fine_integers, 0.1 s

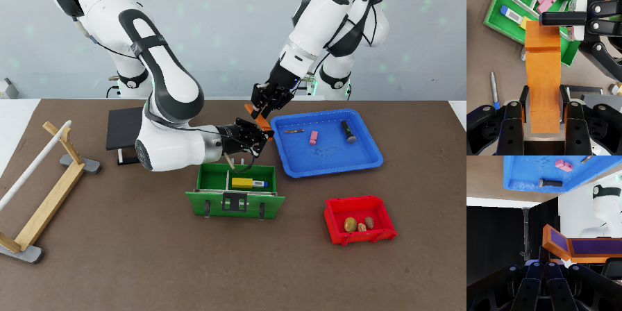R 492 84 215, -42 85 -31, -90 -43 2, 0. L 420 62 215, 21 -45 -87, 37 -79 50, 34. Camera 1034 -25 847, -60 1 -80, 1 100 1
49228,8442,21532,-18054,11537,13239,0,42000,6184,21534,25647,5687,1580,3405

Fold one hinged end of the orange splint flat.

48828,6685,19240,-18326,11594,13144,0,41841,6264,21482,25665,5688,1571,0
